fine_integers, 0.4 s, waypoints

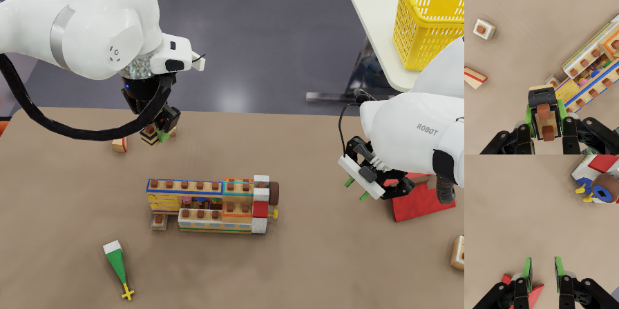R 435 -260 157, 4 21 -98, 69 70 18, 34. L 534 148 193, 0 0 -100, -58 -81 1, 32. Camera 12 -32 778, 62 3 -78, 4 -100 0
43524,-26040,15707,-11532,-28536,-3259,3374,53433,14768,19275,29876,-9558,-43,3181

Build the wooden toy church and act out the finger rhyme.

48135,-34240,13576,-14560,-26123,-2866,3402,49214,5910,18905,26735,-16403,3,3
